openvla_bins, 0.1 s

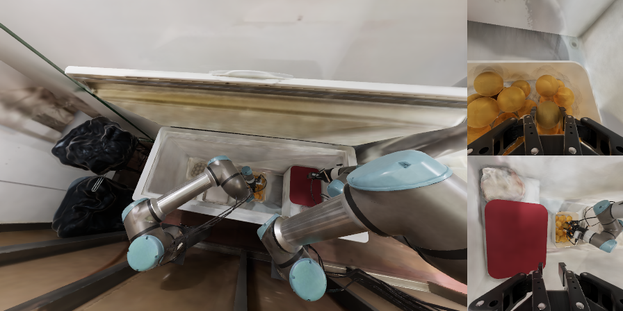R 477 133 900, -24 19 95, -96 -21 -19, 31. L 192 311 1331, 30 65 70, -29 76 -58, 43. Camera 1448, -8 -37 -92

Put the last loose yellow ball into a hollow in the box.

128 128 128 128 128 128 89 128 128 128 128 128 128 9
